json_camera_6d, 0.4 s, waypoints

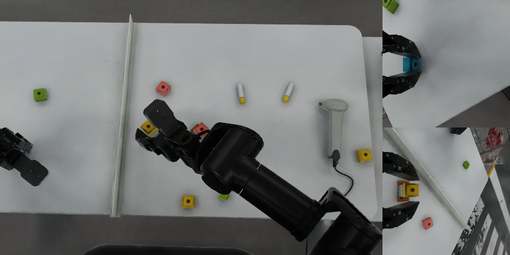R -111 -6 1121, -49 -26 83, 71 -67 22, 50. L -469 78 1173, -13 21 97, -61 76 -24, 31. Camera 1155, 0 -31 -95
{"right": {"position": [-0.111, -0.006, 1.121], "rotation": [-0.499, -0.697, -0.514, 0.712, -0.669, 0.215], "gripper": 0.050}, "left": {"position": [-0.469, 0.078, 1.173], "rotation": [0.784, 0.621, -0.024, -0.607, 0.757, -0.243], "gripper": 0.031}}

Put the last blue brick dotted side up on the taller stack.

{"right": {"position": [-0.113, -0.006, 1.120], "rotation": [-0.495, -0.697, -0.519, 0.710, -0.669, 0.221], "gripper": 0.052}, "left": {"position": [-0.469, 0.078, 1.173], "rotation": [0.783, 0.621, -0.025, -0.607, 0.756, -0.243], "gripper": 0.019}}
